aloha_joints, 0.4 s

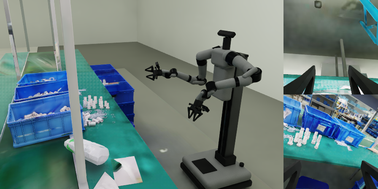R joints 20 21 20 -136 -3 26 -3, 561 -367 251, 97 -25 -1, -22 -88 42, 90. L joints -17 76 -25 -119 -73 -41 -44, 488 301 97, 40 5 -91, -13 99 0, 48. Torso joints 646. Base. Camera 1337 1632 833, -32 -88 -34, -94 34 0
[-0.303, 1.323, -0.432, -2.085, -1.282, -0.717, -0.762, 0.54, 0.342, 0.371, 0.348, -2.366, -0.060, 0.450, -0.045, 1.00, 0.646, 0.000, 0.000, 0.000]

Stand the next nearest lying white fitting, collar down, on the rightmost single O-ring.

[-0.303, 1.323, -0.432, -2.085, -1.282, -0.717, -0.762, 0.54, 0.342, 0.371, 0.348, -2.366, -0.060, 0.450, -0.045, 0.99, 0.646, 0.017, 0.010, -0.028]
